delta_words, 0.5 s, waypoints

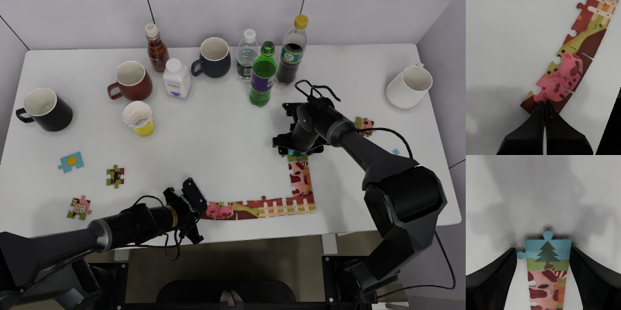R 184 832 325, 0 100 0, 100 0 6, 62. L -69 834 161, 45 85 28, 54 -1 -84, 0. Camera 848, 2 94 35, 100 -2 0

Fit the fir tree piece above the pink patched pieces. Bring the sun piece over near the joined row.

R right 1 down 4 tipaway 0 close 11 L left 6 down 8 near 3 tipnear 1 tipleft 2
